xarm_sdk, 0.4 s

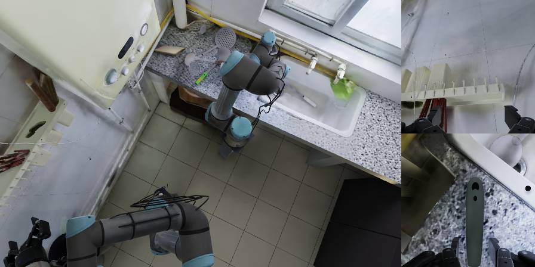R 230 -728 205, 0 0 -100, -84 54 0, 45. L 223 561 893, 82 7 -57, -9 100 0, 88. Camera -74 72 1764, 15 -14 -98, -70 -72 0
right.set_servo_cartesian([230.1, -728.2, 205.3, -179.9, -0.3, -122.4])
right.set_gripper_position(440)
left.set_servo_cartesian([222.5, 560.7, 893.0, -179.9, 55.0, -174.7])
left.set_gripper_position(850)

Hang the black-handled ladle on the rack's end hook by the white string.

right.set_servo_cartesian([229.2, -728.4, 204.0, -179.9, -0.2, -122.4])
right.set_gripper_position(1)
left.set_servo_cartesian([222.5, 560.8, 892.9, -179.9, 55.0, -174.7])
